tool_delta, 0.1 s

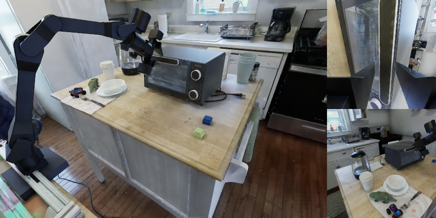R -28 209 734, 51 59 62, 37 -81 46, 36. Camera 413, -3 55 84, 100 5 0

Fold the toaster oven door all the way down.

R501500499500500500500
